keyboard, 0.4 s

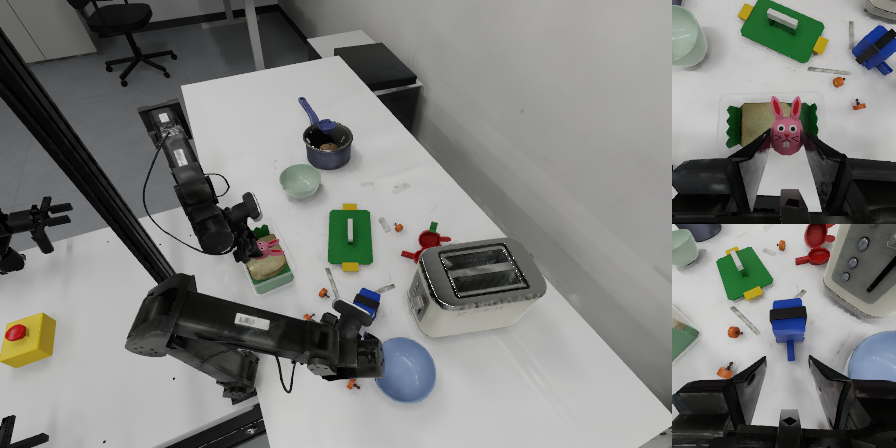R 36 742 295, 25 74 62, 89 8 -45, 54. L -199 676 478, 40 90 19, 43 -1 -90, 44. Camera 798, 0 78 63, 100 0 0

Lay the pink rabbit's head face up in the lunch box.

R> d2 f5 s7 k4 q2 l3 L> x44
